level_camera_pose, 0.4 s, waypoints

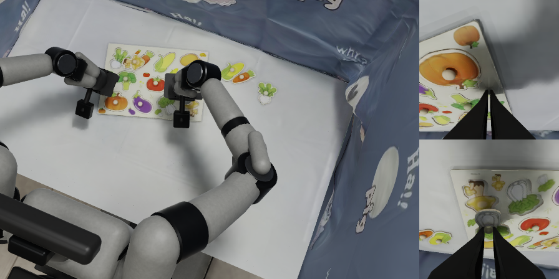R -58 1225 504, 2 97 22, -100 1 6, 12. L -287 1260 540, 10 97 24, -92 0 39, 3. Camera 1278, 1 96 29, 100 -1 0
R485806376502597522400501506012 L428815385510597524408500539003

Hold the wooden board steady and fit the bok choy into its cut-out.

R473807376496597523403501477000 L428816385510597523408500538004
